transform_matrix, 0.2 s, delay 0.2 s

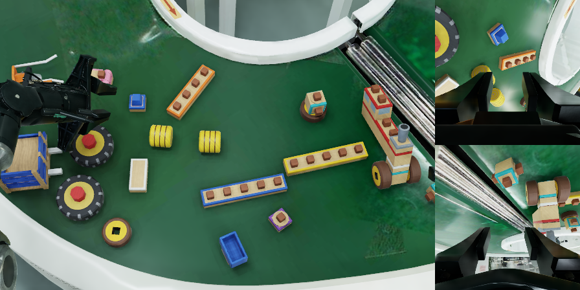R 487 -303 121, 62 15 -77, -22 98 2, 51. L 472 312 129, 55 -38 -74, 75 -16 64, 33. Camera 10 22 1019, 42 9 -90, 20 -98 0
right matrix: -0.757 -0.220 0.615 0.487 -0.159 0.975 0.153 -0.303 -0.634 0.018 -0.773 0.121; gripper: 0.051
left matrix: 0.362 0.750 0.553 0.472 0.912 -0.163 -0.376 0.312 -0.192 0.641 -0.743 0.129; gripper: 0.033

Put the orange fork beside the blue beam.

right matrix: -0.748 -0.202 0.632 0.507 -0.151 0.979 0.135 -0.314 -0.646 0.006 -0.764 0.107
left matrix: 0.566 0.593 0.572 0.495 0.769 -0.629 -0.109 0.411 0.295 0.502 -0.813 0.117; gripper: 0.032
